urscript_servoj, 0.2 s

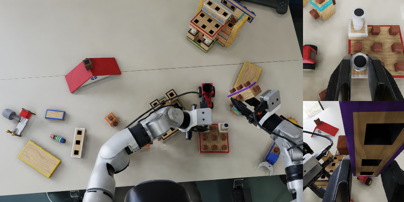R joints 7 -88 -1 4 91 10 40, 316 -256 174, 77 58 -27, 53 -81 -25, 31. L joints -72 3 -60 32 -32 34 -39, 267 -179 54, -6 -76 -65, -100 9 0, 17. Camera 69 12 950, 31 -2 -95, -8 -100 0
servoj([0.1145, -1.5383, -0.0243, 0.0697, 1.5801, 0.1739, 0.6984]) # right
rq_move(159) # right
servoj([-1.2617, 0.0533, -1.0498, 0.5558, -0.5568, 0.5931, -0.6831]) # left
rq_move(202) # left

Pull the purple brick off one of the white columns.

rq_move(201) # right
servoj([-1.2630, 0.0523, -1.0498, 0.5556, -0.5552, 0.5957, -0.6832]) # left
rq_move(244) # left
